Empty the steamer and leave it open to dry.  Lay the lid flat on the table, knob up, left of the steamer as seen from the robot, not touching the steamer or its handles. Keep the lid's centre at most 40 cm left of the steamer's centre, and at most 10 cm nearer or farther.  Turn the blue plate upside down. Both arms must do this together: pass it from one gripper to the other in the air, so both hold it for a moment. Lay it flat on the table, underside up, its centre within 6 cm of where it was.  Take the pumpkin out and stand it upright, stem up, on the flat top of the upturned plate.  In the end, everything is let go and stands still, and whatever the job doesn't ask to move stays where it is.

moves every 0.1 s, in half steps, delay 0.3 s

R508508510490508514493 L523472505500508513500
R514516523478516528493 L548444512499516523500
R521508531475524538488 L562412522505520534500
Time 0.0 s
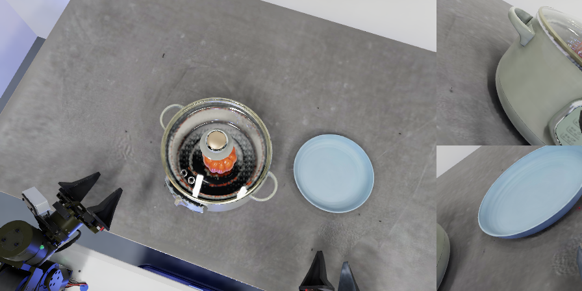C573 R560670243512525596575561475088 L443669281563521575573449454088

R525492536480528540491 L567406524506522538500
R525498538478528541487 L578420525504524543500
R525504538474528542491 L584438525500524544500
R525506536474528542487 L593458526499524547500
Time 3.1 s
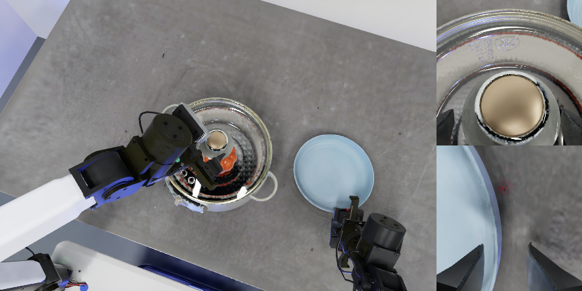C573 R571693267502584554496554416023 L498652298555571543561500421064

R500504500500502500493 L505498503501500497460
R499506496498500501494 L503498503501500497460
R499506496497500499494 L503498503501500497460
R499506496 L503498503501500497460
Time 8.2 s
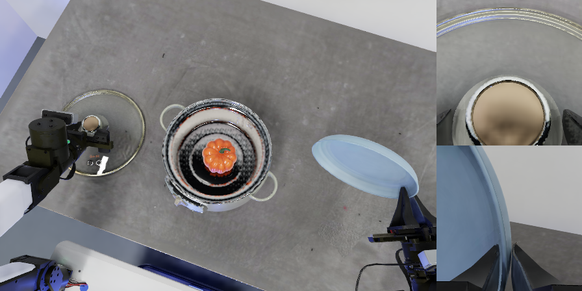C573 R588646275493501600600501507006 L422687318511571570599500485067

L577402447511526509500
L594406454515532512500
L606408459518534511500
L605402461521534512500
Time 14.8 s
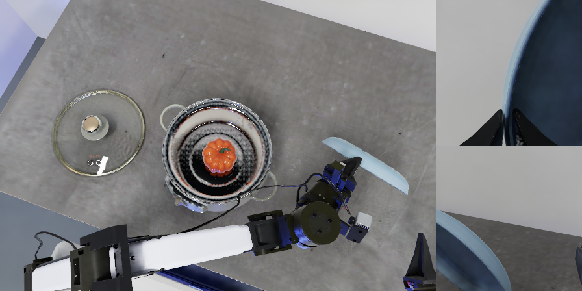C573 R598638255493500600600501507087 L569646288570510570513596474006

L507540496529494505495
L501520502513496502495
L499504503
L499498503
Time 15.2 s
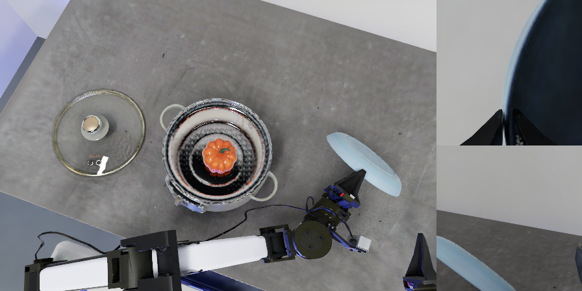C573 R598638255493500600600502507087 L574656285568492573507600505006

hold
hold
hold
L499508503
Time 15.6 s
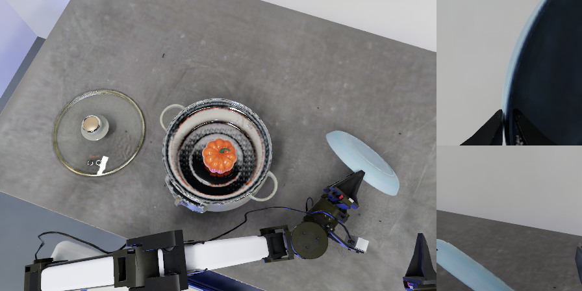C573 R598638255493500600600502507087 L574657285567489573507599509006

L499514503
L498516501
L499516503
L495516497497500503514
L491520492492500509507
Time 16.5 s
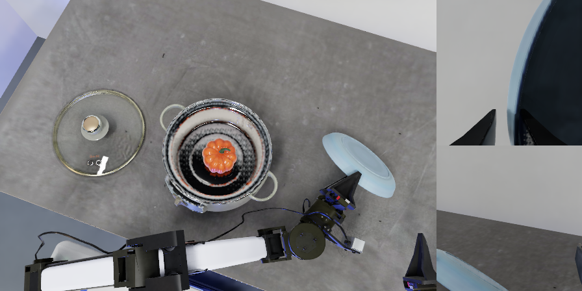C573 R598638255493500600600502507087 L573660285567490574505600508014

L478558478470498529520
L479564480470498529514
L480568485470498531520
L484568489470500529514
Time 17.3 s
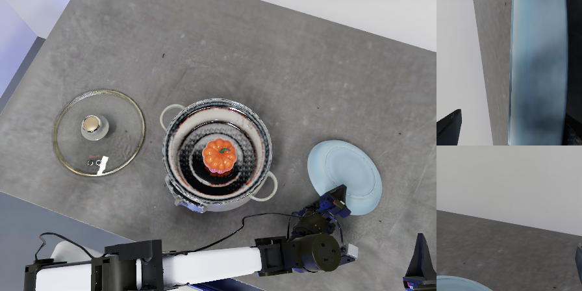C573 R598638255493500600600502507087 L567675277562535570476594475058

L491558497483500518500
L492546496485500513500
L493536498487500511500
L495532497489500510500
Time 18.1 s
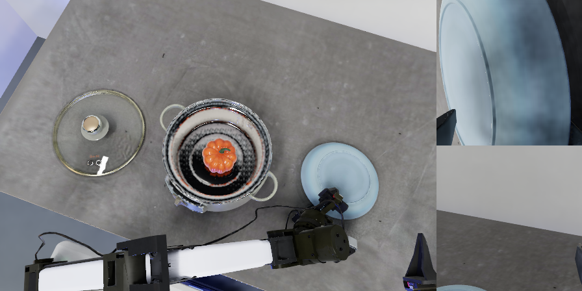C573 R598638255493500600600502507087 L566689276555558561461582457063

L472504467
L470504468
L479506480
L487506494
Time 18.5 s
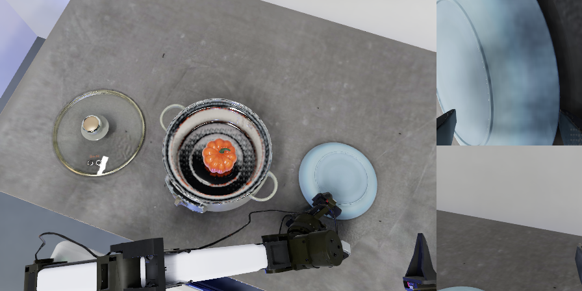C573 R598638255493500600600502507087 L562690273554559560460581456063

L492506503
L492506503
L494506502
L494506502
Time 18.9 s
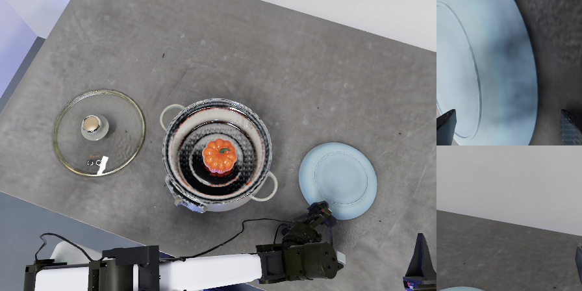C573 R598638255493500600600502507087 L560690269554559560460581456063

L494506500
L494506500
L496504499
hold
L475482475
L452462451
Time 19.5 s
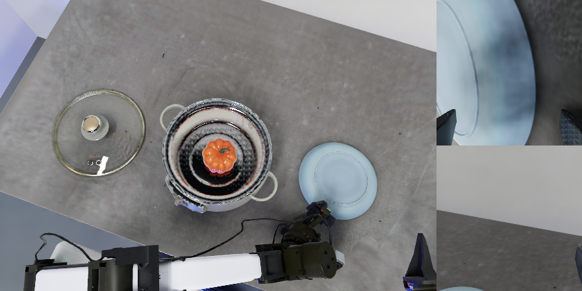C573 R598638255493500600600502507087 L559690269554559560460581456063

R456502514484496495500 L426448442
R411506529468492492500 L408448446
R382516539452490488500 L392458466
R378532540444492489500 L387462483
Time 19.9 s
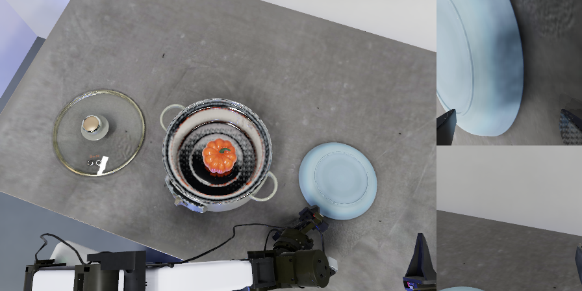C573 R597638256492501600600502508087 L552686264552560560459580456063

R374532539441492488500 L387464484
R375530537441494486500 L387464483
R375526537442494485500 L387464483
R377524536444494485500 L385466483
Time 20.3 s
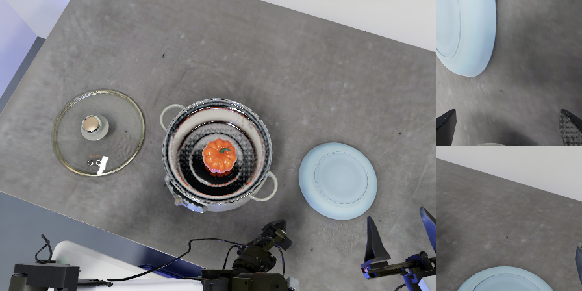C573 R573637264483528595598497518087 L530679257552561560458580456063

R379522536444494485500 L383468484
R380516538446494484500 L381470483
R377516536446494484500 L381470484
R377518534446494484500 L379472485
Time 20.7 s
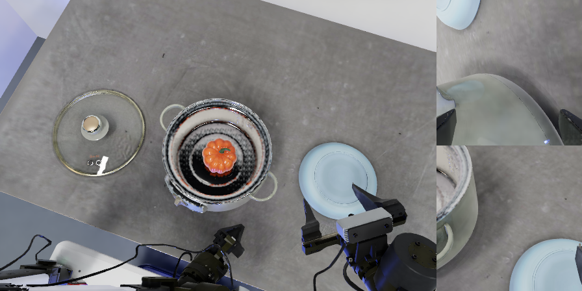C573 R546641273480561577596496529087 L507673254554559560460580456063

R381528535449496485500 L384474488
R388538537451496487500 L391476488
R416568538463498489500 L434486492
R443594538472498492500 L473496501
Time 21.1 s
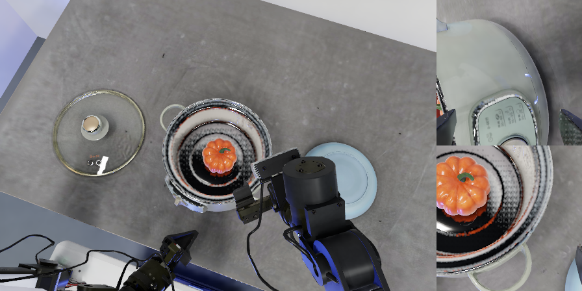C573 R520642282482584551593497537087 L485666251555559560461581456063

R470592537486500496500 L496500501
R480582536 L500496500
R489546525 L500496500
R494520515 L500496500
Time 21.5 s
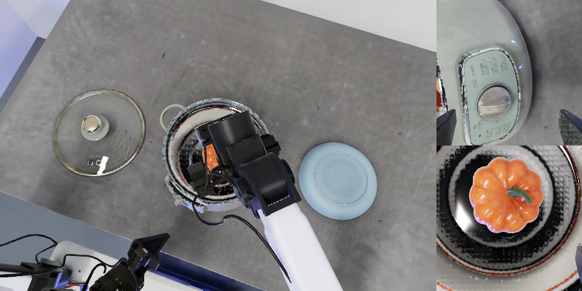C573 R505656289487594530591500540087 L474665250554559560460580456063

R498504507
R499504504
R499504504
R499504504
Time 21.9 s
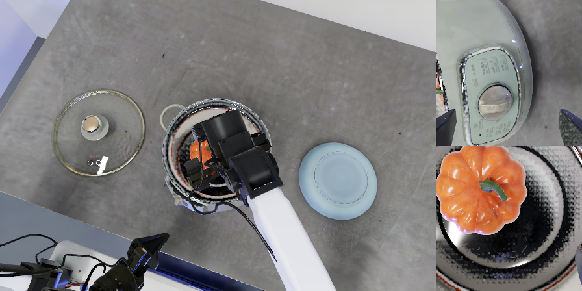C573 R503663292487595530591500541087 L474664250554559560461581456063

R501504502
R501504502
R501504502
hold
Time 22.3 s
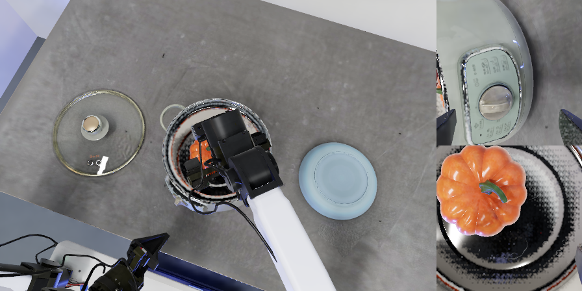C573 R503663293487594530591500540087 L474664250554559560461581456063

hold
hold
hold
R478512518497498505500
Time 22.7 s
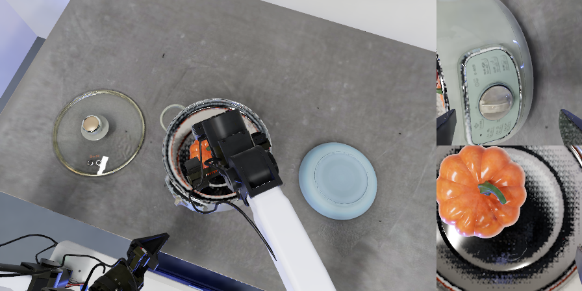C573 R503664293487594530592500540087 L474664250554559560461581456063

R455522536496496512500
R447536538492494513500
R449540531492494513500
R470546516494496508500
R487552504
R496550501
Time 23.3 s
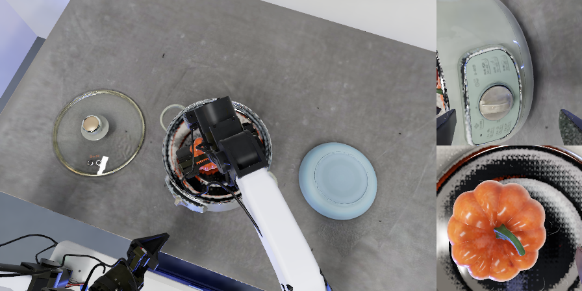C573 R496669300480594527590507542087 L474664250554559560461581456063

R497548503
R497524505504498501460
R497504505504498501460
R499496503503498501460
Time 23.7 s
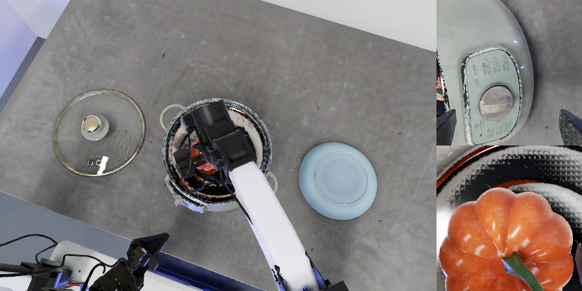C573 R494680300478595524590510543087 L474664250554559560461581456063

R500496500502500499460
R500496500502500499460
R500496500502498499460
R500496500
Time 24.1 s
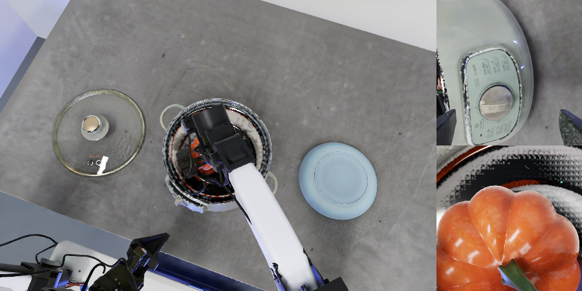C573 R493682301477594525590511543077 L474664250554559560461581456063

hold
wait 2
R498466501
R498436501
R503412491
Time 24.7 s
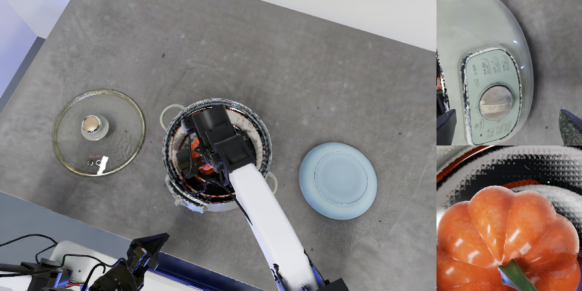C573 R493682301477594525590511543077 L474664250554559560461581456063

R511412475497500499490
R524408458497502499490
R534398451501502502490
R575422460501510502490
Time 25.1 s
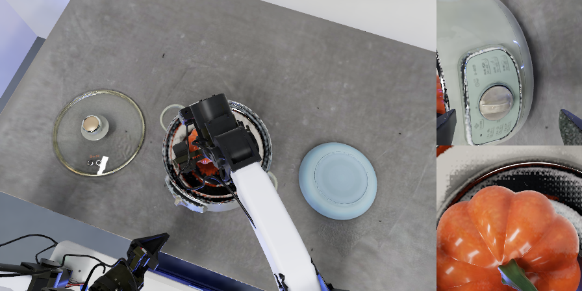C573 R493669301476593527590510543077 L474664250554559560461581456063

R613454471500518500490
R640488483497524499490
R640500492497524499490
R640502496498522501490
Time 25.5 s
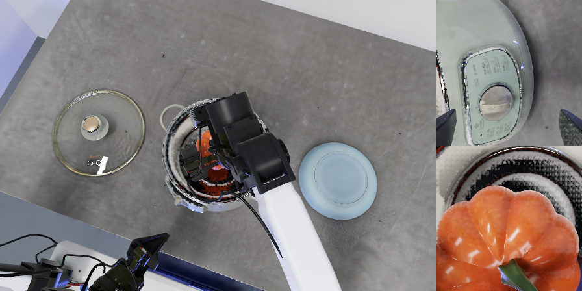C573 R503652294476593529591511539077 L474664250554559560461581456063

R640502496498522501490
R639500494500522500490
R639500494500522500490
R637504493499522503490
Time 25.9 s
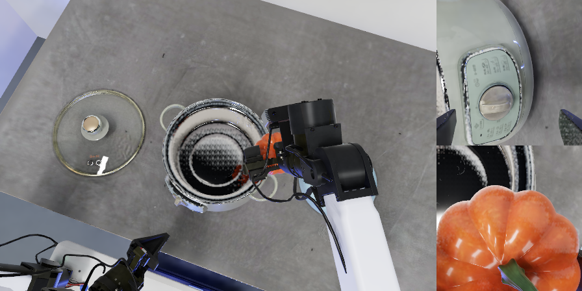C573 R531651292483594531597510523077 L474664250554559560461581456063

R634510492499522503490
R617540491498518501490
R601570494496514501490
R559596500499508503490
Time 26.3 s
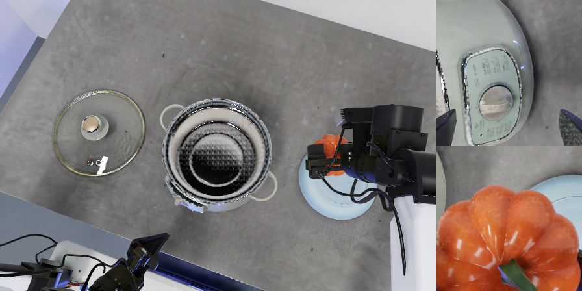C573 R559651291488594533599510506077 L474664250554559560461581456063

R525610505
R503602508
R498582513506498500490
R500544513506498500490
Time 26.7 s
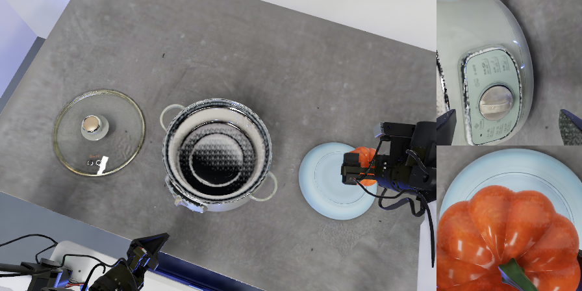C573 R576666288491595531599511495077 L474664250554559560461581456063

R499516509
R497500505
hold
hold
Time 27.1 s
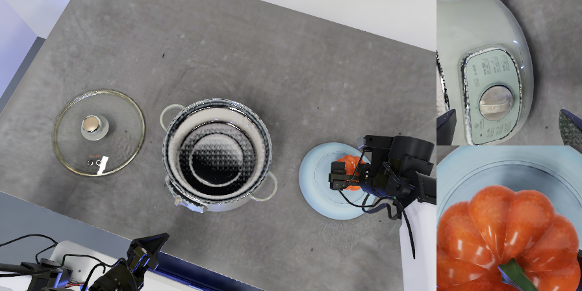C573 R576680288491594532599511496077 L474664250554559560461581456063

hold
hold
hold
hold
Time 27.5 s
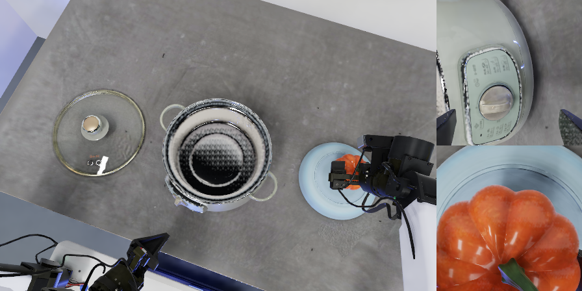C573 R576680289491594533599511497077 L474664250554559560461581456063

hold
R500510500
R500520500
R498526501
R499528503
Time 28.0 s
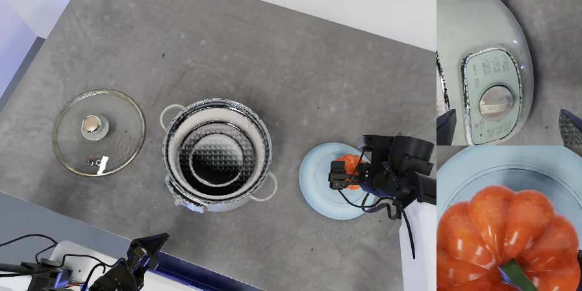C573 R576680289491594533599511497077 L474664250554559560461581456063

R499528503
R501528502
R501518502
R501510502
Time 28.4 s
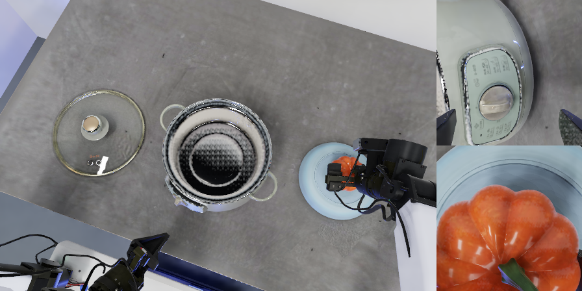C573 R575684289490594533599511497077 L474664250554559560461581456063

R501504502500500500514
R500502500500500500512
R500502500498502501510
hold
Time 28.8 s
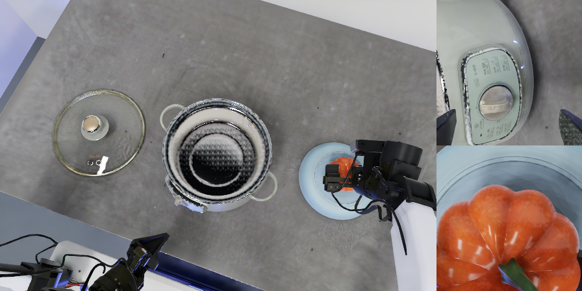C573 R575687289490594533599511497077 L474664250554559560461581456063

R503476489
R506448479
R510414473
R510400472
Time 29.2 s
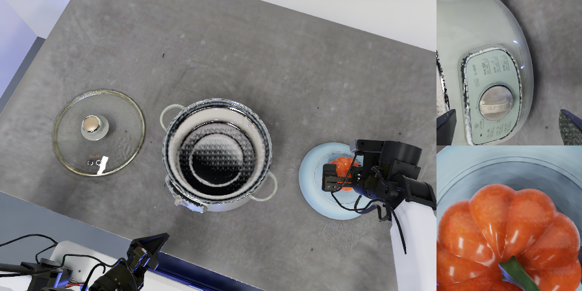C573 R575687289490594533599511497087 L474664250554559560461581456063

R507408470
R503420472
R501456479
R500482487
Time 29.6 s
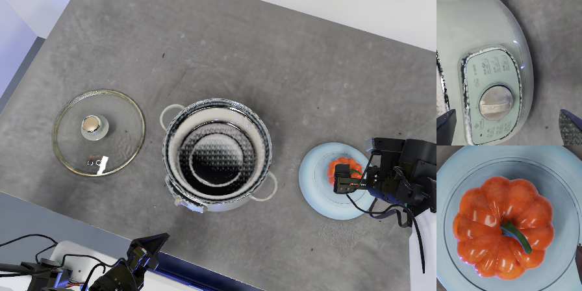C573 R577672285491594534599511496087 L474664250554559560461581456063

R500498494
hold
hold
hold
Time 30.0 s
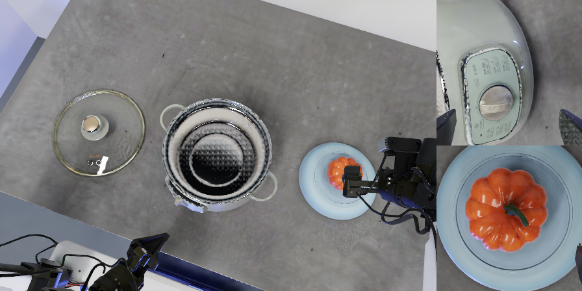C573 R577664282490594533599511497087 L474664250554559560461581456063

hold
hold
hold
hold
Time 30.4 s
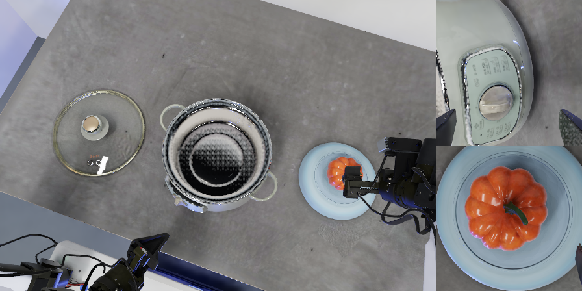C573 R577664282490594533599511496087 L474664250554559560461581456063

hold
hold
hold
hold
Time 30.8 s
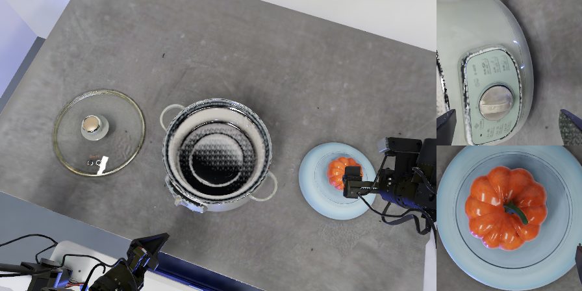C573 R577664282490594533599511496087 L474664250554559560461581456063

hold
hold
hold
hold
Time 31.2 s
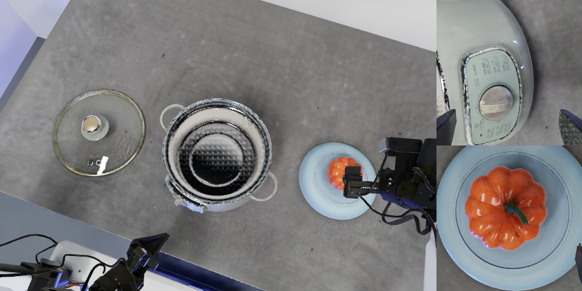C573 R577664282490594533599511496087 L474664250554559560461581456063

done
